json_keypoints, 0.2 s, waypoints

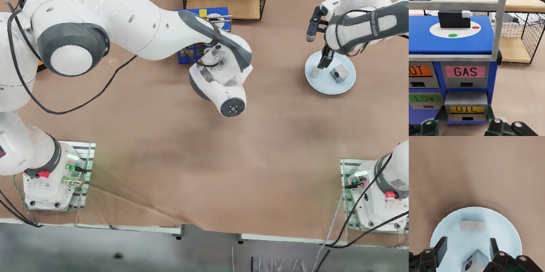R 403 -355 90, 0 0 -100, 96 -28 0, 59. L 406 2 70, 83 12 -55, 15 -99 1, 50. Camera -250 19 1061, 34 2 -94, 6 -100 0
{"right": {"points": [403.4, -354.1, 209.8, 365.3, -343.4, 89.7, 441.4, -365.7, 89.8]}, "left": {"points": [307.2, -12.1, 135.6, 411.7, -32.5, 70.1, 401.1, 36.9, 69.2]}}

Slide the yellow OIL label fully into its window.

{"right": {"points": [403.7, -353.6, 209.7, 365.6, -343.2, 89.7, 441.8, -365.6, 89.8]}, "left": {"points": [309.1, -11.7, 134.8, 412.6, -24.9, 69.1, 404.2, 30.7, 68.9]}}
